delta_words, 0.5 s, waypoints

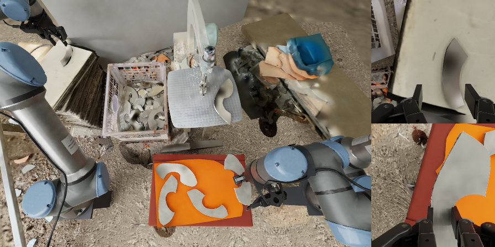R 230 705 78, 0 100 0, -95 0 -30, 23. L -649 680 744, -1 100 0, -100 -1 4, 54. Camera 967, 0 92 40, 100 0 0

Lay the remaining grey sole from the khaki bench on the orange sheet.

R left 22 down 62 near 29 ccw 4 close 23 L left 24 down 60 away 26 tipaway 0 open 1
